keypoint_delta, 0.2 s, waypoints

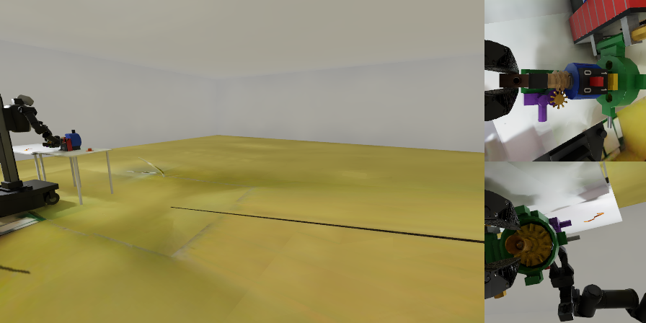R -2748 445 3271, -74 1 67, 11 -98 14, 38. L -2930 440 3435, 38 86 -33, -67 1 -74, 18. Camera 562, 0 21 98, 100 0 0

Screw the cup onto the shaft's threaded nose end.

R500497498502495502497505496 L500500500509500511490500490
